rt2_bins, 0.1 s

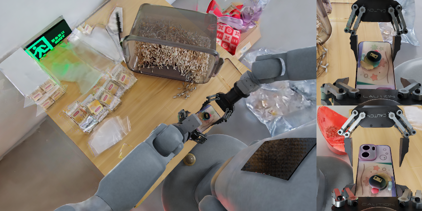R 221 -145 61, 13 70 -71, 98 -18 0, 75. L 229 -103 67, -10 -56 -82, -99 17 0, 100. Camera 220 135 994, 18 -19 -97, -71 -70 0

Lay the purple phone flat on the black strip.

0 128 128 128 128 128 128 108 128 128 128 128 128 128 10
